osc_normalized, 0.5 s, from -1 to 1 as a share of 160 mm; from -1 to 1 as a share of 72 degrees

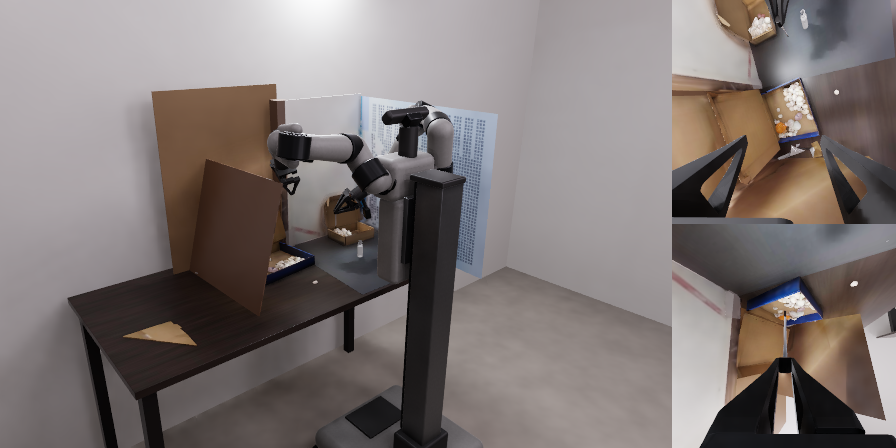R 397 -63 205, 36 73 -59, -89 45 1, 15. L 387 177 357, 26 -34 -90, -91 23 -35, 89. Camera -1056 1175 845, 72 -61 -34, -65 -76 0

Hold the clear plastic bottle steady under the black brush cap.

[0.000, 0.000, 0.000, 0.000, 0.000, 0.000, 0.80, -0.141, -0.100, -0.028, -0.038, 0.012, 0.026, -0.98]
